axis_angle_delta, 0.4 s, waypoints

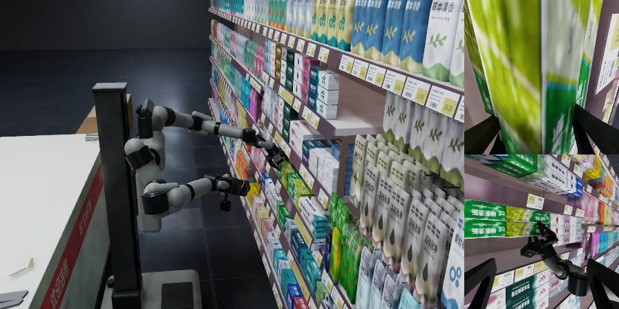R 418 -58 646, 56 71 -42, -79 62 0, 83. L 682 237 610, 56 0 -83, -83 1 -56, 55. Camera 172 -1780 1429, 11 93 -34, 99 -12 0

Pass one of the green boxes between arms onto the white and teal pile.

right position: 0.0 0.0 0.0
left position: -2.4 -0.2 1.5; rotation: 0.64 -0.77 0.05 0.8; gripper: 4.4
